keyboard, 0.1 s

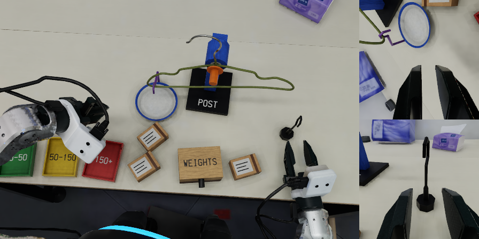R 248 657 187, -6 5 100, 100 2 6, 31. L -154 592 241, 49 77 42, -59 64 -49, 15. Camera 712, 0 94 35, 100 0 0

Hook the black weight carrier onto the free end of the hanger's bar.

R> d1
